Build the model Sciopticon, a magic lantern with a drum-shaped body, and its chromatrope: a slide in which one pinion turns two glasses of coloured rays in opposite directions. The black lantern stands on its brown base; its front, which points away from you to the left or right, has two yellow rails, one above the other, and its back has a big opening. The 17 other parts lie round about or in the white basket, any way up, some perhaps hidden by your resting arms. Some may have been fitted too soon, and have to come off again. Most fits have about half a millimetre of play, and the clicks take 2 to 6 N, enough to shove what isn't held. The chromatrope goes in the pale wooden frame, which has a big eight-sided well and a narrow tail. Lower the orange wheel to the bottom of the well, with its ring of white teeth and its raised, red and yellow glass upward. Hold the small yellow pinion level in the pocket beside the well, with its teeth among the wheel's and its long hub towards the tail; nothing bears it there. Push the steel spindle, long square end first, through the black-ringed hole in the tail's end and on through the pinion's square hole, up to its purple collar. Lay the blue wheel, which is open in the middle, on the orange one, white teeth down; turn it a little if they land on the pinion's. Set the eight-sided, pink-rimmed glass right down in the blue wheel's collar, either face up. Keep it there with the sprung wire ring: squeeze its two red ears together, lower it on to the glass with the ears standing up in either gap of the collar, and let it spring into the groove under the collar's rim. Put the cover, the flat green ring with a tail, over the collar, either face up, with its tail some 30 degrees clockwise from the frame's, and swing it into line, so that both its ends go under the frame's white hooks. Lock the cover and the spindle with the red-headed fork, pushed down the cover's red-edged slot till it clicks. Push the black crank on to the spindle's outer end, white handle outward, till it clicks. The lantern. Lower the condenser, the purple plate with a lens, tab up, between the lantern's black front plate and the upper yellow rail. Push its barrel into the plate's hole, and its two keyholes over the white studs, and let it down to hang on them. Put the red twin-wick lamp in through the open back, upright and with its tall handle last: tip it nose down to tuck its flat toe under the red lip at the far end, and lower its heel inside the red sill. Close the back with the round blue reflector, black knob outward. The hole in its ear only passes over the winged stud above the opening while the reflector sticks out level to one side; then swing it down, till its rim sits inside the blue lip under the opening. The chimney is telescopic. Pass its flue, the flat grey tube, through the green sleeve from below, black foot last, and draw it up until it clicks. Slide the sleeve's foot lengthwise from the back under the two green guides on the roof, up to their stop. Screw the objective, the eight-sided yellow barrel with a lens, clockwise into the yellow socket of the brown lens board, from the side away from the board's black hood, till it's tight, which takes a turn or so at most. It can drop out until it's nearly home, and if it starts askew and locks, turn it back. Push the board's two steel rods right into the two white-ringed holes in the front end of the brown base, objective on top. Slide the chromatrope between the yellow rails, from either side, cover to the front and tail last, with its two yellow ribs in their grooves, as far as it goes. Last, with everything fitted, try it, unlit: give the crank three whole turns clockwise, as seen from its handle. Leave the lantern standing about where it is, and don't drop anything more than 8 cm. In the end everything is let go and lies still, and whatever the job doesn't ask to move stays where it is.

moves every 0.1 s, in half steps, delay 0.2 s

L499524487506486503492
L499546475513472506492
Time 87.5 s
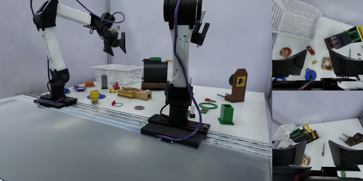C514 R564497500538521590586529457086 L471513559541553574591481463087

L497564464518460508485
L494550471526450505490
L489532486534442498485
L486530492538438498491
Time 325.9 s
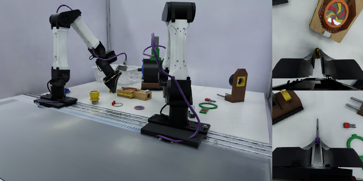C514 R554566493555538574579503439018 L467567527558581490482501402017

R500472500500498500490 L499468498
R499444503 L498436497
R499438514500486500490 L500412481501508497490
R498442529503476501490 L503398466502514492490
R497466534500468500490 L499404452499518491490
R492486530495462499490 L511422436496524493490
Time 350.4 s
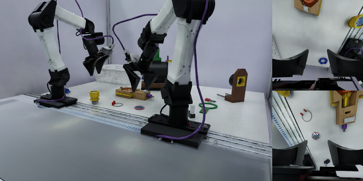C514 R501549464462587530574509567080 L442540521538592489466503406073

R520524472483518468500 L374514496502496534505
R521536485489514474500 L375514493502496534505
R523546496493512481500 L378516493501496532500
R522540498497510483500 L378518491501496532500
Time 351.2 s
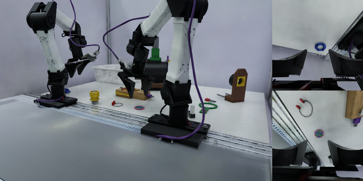C514 R499555458478595521579505561080 L410544528518598500478504402086

R520510498500504488500 L414528495501500525500
R517508497498504489500 L427526494499500522500
R514508496498504492500 L448528491497502518500
R509504495497502495500 L464530486495504515500
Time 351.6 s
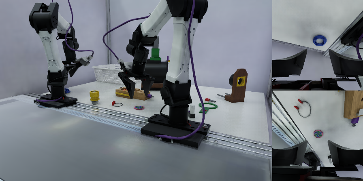C514 R499555459479595522579503561080 L399547529510599503481505402086

R506502494 L475534482491504512500
R503500494 L479532480490502511500
R503500494 L479528480492500510500
R503500494 L479526480492500510500
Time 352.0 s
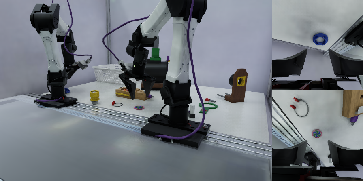C514 R501556459483596522580501559080 L395551530506600506480507402086

R501500495 L480526477492500510500
L480524477491498508500
L481520476489498509500
L481514476489498509500
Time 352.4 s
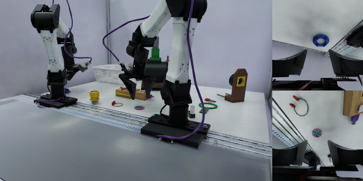C514 R501556458483596521580501559080 L394554531505600506480507402086

L483510475489500509500
L482508473489498509500
L484508472489498509500
L483508471489498509500
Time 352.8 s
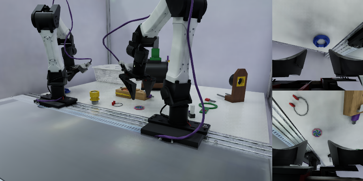C514 R501556458483596521580501559080 L394555532505600507480508402086

L485508474491500508500
L489504481491500505500
L492502486495500503500
L497500490
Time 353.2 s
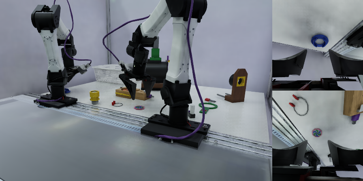C514 R501556458483596521580501559080 L393556530503600505480505402086

L500500493
L501500495
L502500496
hold
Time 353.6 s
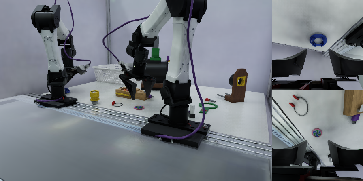C514 R501556458483596521580501559080 L392556529501600503480503402086

hold
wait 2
R497516502 L501512502
R494532501 L501526502
R493530504 L502526503
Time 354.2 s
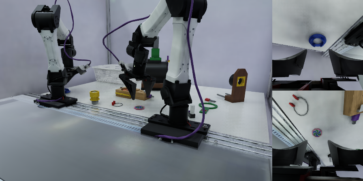C514 R501556458483596521580501559080 L392557528501600502480502402086

R489532509 L500528512
R486530515 L500526519506498499500
R484532516 L500528519506498499500
R487526513 L500520519506498499500
